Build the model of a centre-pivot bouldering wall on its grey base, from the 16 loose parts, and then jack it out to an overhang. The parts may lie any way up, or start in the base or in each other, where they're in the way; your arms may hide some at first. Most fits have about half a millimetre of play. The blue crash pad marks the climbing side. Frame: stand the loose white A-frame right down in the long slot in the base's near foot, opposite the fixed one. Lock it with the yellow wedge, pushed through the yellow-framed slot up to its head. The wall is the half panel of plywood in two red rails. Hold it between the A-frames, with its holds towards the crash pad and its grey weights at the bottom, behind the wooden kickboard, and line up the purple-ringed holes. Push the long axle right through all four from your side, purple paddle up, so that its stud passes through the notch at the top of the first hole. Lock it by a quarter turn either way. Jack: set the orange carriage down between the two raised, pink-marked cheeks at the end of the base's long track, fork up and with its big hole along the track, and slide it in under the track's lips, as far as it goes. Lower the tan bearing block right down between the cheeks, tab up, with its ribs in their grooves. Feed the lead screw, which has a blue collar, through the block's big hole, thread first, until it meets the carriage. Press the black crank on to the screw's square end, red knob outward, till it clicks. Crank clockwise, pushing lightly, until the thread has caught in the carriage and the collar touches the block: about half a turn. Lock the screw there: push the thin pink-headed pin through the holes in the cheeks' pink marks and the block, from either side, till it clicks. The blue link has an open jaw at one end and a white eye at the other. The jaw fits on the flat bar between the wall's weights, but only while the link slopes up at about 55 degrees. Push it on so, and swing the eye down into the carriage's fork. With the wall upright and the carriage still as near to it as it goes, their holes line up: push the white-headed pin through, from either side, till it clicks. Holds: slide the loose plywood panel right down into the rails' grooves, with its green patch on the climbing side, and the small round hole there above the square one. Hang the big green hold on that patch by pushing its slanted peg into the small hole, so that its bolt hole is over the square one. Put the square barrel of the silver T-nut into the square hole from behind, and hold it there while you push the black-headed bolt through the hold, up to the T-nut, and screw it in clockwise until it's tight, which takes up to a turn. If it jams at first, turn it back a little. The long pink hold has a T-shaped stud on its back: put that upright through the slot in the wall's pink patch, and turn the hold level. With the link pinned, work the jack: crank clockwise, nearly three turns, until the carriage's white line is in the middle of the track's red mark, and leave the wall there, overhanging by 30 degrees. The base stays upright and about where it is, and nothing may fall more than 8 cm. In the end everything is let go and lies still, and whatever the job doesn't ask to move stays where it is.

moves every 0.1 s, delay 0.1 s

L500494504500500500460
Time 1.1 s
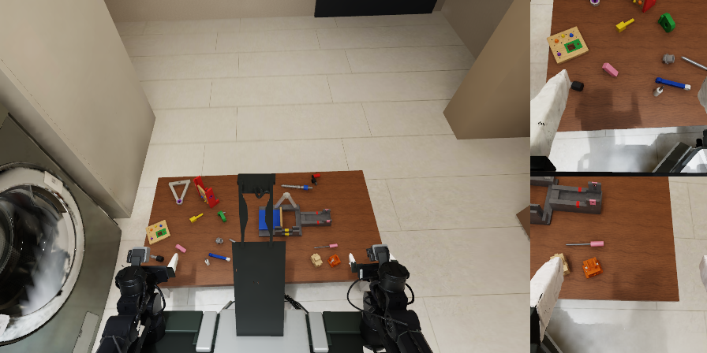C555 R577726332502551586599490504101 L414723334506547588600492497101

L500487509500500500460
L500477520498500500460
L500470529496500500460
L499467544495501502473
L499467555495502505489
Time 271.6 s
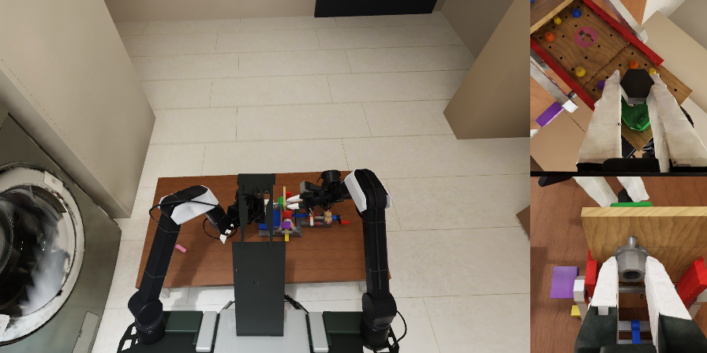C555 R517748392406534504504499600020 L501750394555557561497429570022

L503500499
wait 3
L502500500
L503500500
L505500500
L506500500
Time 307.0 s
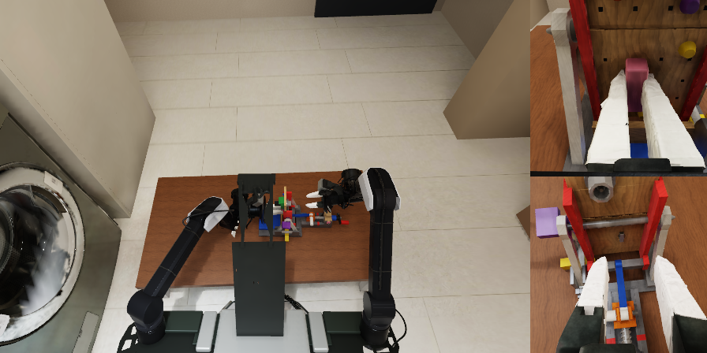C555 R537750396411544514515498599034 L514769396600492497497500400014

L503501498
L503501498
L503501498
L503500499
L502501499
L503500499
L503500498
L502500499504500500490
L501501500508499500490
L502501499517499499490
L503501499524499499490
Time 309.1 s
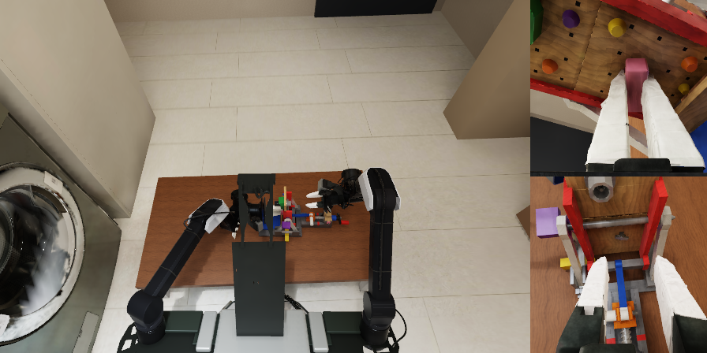C555 R537750396411544514515498599034 L514771395599494492504596471014

L502501501525498500490
L502501501521498500490
L502500501515499500490
L502500501509499500490
L502500501504499500490
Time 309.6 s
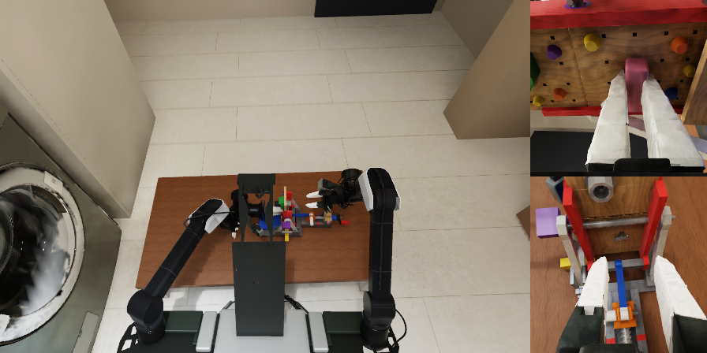C555 R537750396411544514515498599034 L514772395600496491505600505014

L502500501
L502500500
L502500501
L502500501
L502500501
L502500501
L502500501
L502500501
L502500501
L502500501
L502500501
L502500501
L502500501501499500516
L502500501501499500516
L501500500500500500512
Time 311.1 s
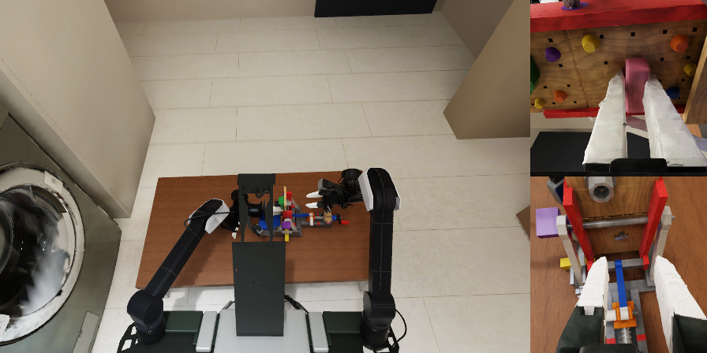C555 R537750396411544514515498599034 L515771396600495492505600506027

L496502500
R507501502501500497500 L489502502
R513501503501501495500 L482501502
R528508505501502490500 L473501503
R540516505502501485500 L467498505
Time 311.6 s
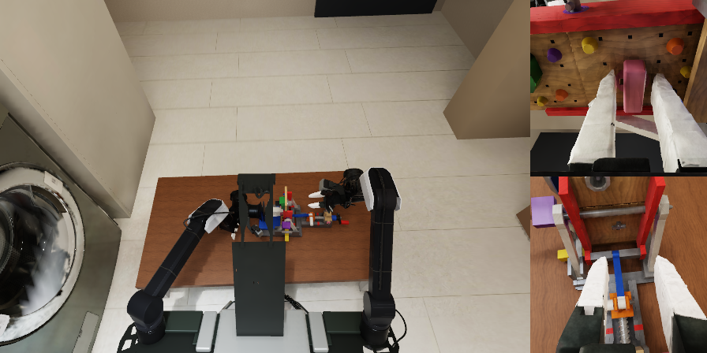C555 R540751396414549515515497599034 L512772395599495491505600506029

R553521502500500481500 L471480507
R561524498499500479500 L477463507
R565523492497499479500 L486441503
R565520487495497480500 L491430498
R556520484494496483500 L494428489
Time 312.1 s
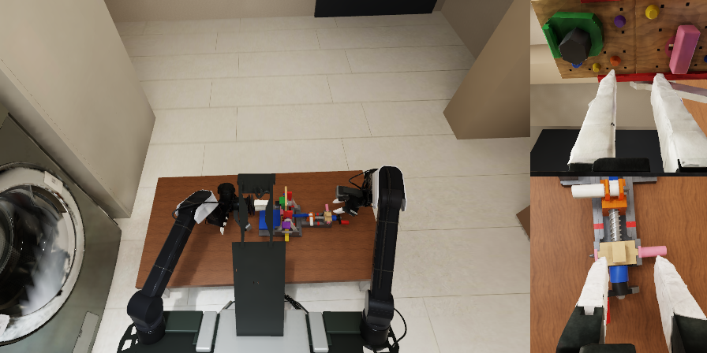C555 R571763392438578510509494599034 L501754396600496492505600506029

R548521483494496486500 L497428481
R524525487495497492500 L498433470
R503528493497499496500 L498436463
R493521497 L508460461
R491513497 L517482462
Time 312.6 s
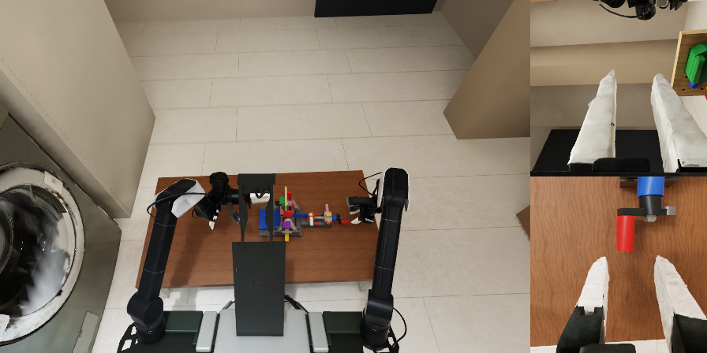C555 R583774387450586503504499600034 L501725385600495493505600507029

R496506499 L516513473
R498502500 L509528484
L503530495
L500523497
L498510500
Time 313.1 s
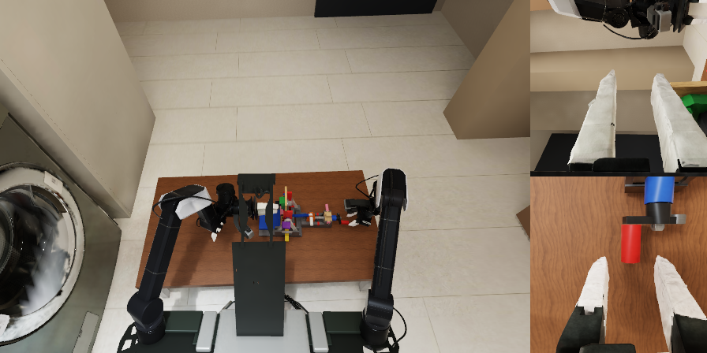C555 R581776387450586502504500600034 L506731376600495491505600506029

L497503501
L498501501
L498501501
L498501501
L498501501
L498501500
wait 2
